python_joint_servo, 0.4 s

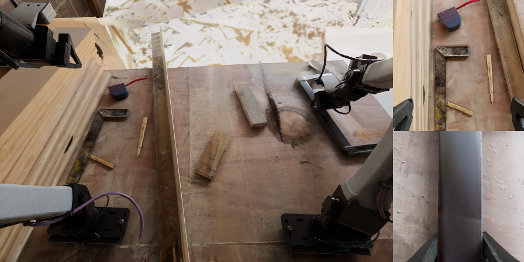R joints -22 120 73 -16 -13 -28, 450 -443 21, 49 3 -87, 15 -99 5, 32. L joints 13 73 89 -75 6 11, 282 347 318, 52 1 -85, 0 -100 -1, 89. Camera -83 3 562, 59 4 -81, 4 -100 -2
right.servo_j([-0.384, 2.097, 1.269, -0.273, -0.218, -0.494])
right.gripper.move(0.032)
left.servo_j([0.231, 1.276, 1.560, -1.317, 0.108, 0.200])
left.gripper.move(0.089)

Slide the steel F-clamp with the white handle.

right.servo_j([-0.361, 2.051, 1.223, -0.327, -0.235, -0.498])
right.gripper.move(0.000)
